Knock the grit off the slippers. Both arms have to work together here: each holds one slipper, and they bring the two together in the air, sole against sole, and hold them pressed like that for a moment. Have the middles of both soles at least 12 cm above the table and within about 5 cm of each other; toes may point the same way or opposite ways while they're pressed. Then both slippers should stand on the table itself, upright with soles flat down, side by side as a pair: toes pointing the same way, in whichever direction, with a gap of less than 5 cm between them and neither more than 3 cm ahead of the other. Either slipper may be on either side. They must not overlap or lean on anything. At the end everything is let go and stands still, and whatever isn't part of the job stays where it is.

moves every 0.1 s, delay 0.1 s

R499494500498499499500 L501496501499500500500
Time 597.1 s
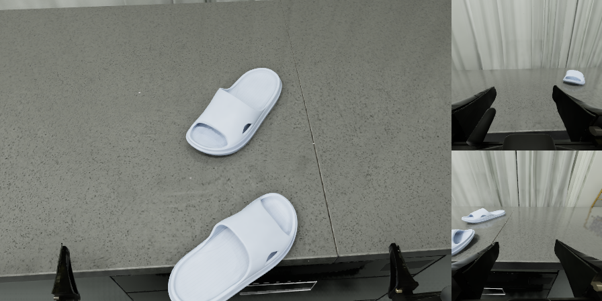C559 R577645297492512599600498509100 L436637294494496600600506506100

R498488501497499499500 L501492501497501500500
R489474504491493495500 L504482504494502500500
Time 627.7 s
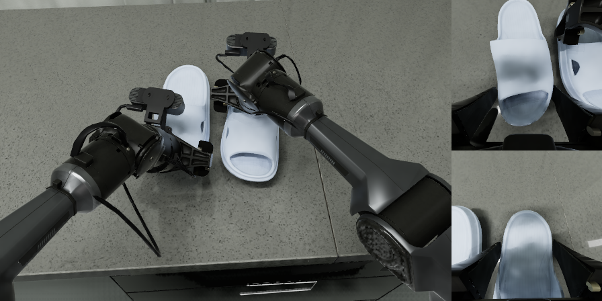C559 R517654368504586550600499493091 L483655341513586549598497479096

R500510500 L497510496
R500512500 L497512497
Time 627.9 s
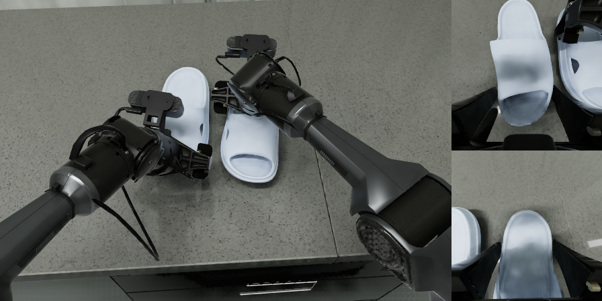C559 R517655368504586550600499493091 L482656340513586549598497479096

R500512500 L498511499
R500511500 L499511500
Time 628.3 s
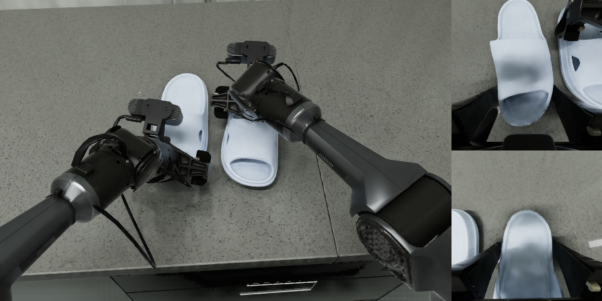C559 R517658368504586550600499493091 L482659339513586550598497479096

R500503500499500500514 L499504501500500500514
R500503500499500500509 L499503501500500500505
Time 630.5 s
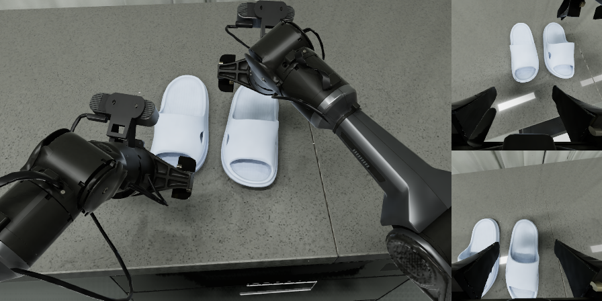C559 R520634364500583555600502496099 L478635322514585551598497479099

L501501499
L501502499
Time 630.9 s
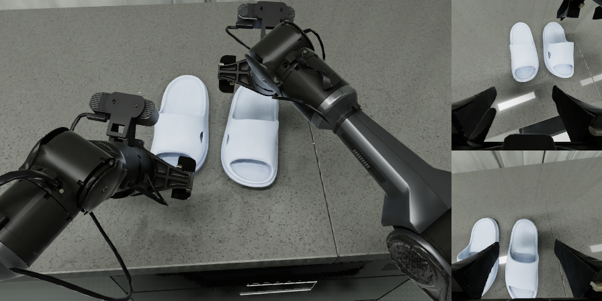C559 R520634364500583555600502496099 L478634322514585551598497478099

L501502500
L501502500
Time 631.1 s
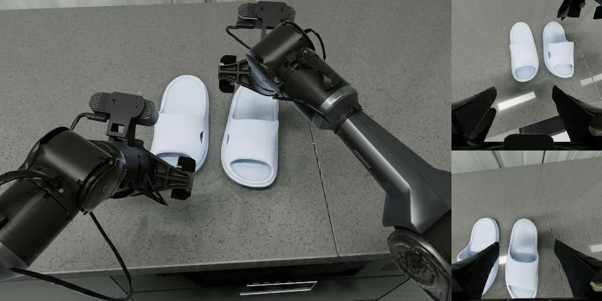C559 R520634363500583555600502496099 L478634322514585550598497478099

L501502500
L501502500
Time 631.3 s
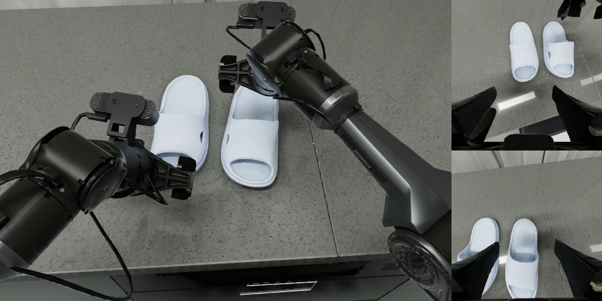C559 R520634363500583555600502496099 L478634322514585550598497478099

hold
hold
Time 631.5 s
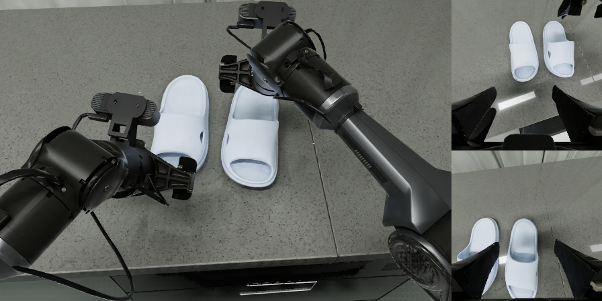C559 R520634363500583555600502496099 L478635322514586550598497478099

hold
hold
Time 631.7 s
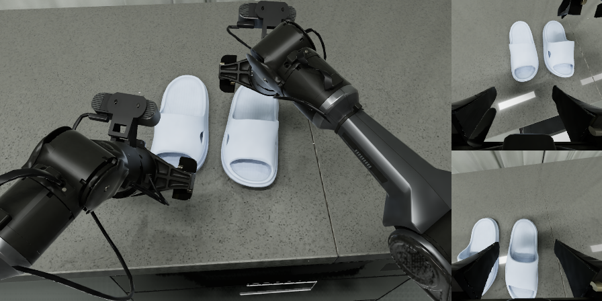C559 R520634364500583555600503496099 L478635322514586550598497478099

hold
hold
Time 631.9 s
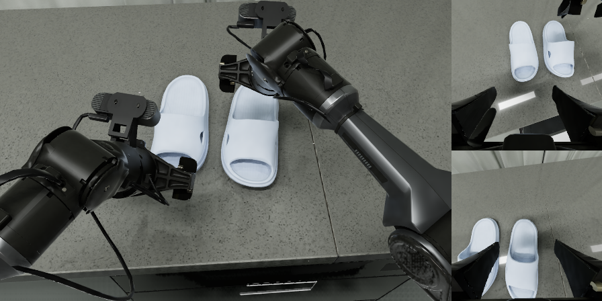C559 R520634364500583555600503496099 L478635322514586550598497478099

hold
hold
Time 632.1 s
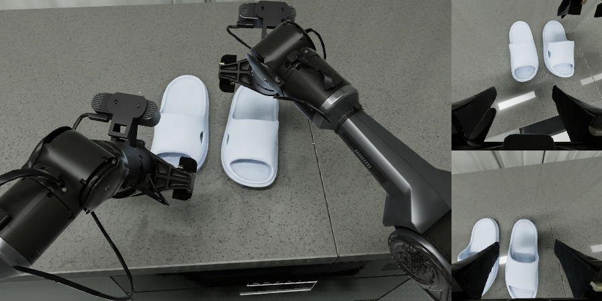C559 R520634364500583555600503496099 L478635322514586550598497478099

hold
hold
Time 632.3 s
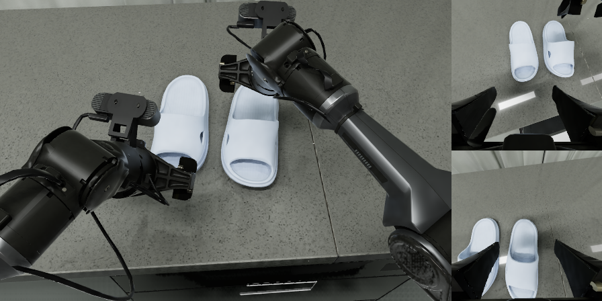C559 R520634364500583555600503496099 L478635322514586550598497478099

hold
hold
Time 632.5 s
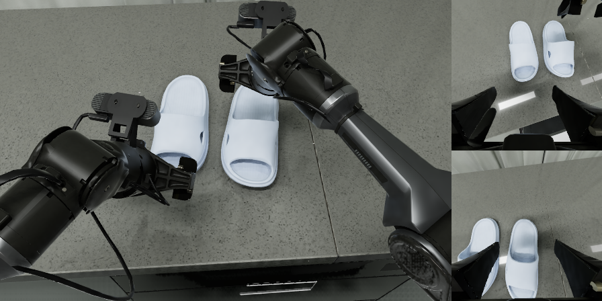C559 R520634364500583555600503496099 L478635322514586550598497478099

hold
hold
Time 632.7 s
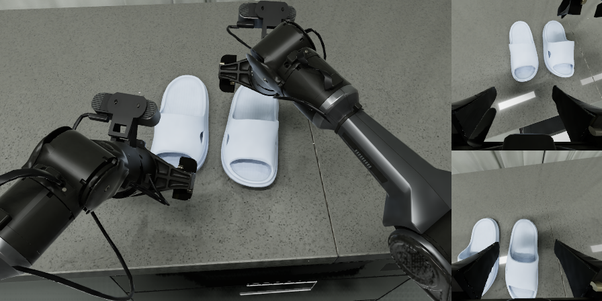C559 R520634364500583555600503496099 L478635322514586550598497478099

done
